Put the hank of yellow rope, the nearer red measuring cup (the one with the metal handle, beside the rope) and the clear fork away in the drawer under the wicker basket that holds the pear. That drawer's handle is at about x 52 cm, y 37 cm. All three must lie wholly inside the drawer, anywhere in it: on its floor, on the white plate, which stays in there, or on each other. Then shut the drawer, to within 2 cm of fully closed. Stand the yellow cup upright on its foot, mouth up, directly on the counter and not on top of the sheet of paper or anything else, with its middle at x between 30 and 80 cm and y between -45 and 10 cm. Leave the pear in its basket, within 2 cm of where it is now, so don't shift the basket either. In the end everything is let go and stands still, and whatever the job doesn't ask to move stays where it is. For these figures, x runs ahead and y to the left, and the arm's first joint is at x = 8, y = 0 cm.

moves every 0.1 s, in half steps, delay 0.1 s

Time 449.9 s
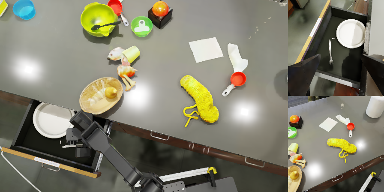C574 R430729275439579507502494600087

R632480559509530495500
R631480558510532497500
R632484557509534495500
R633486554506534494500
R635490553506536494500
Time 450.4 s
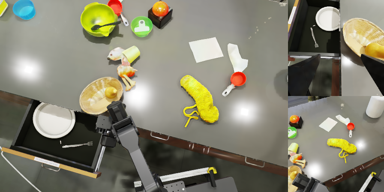C574 R463724290447580529530486594087

R634490551506536494500
R633494549505536493500
R637494549505536493500
R637498549507534492500
R636498547505532493500
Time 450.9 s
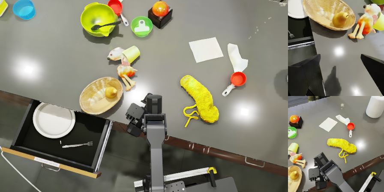C574 R494723301462580545554480582087

R637502545502528492500
R639502544504526491500
R639506544504524491500
R636506543502522492500
R637508540500518491500
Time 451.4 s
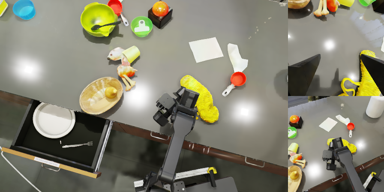C574 R532724313481581555571473565087

R636512539500516491500
R622512535501512493500
R610512528501510493500
R581506521502506495500
R559506515500504496500
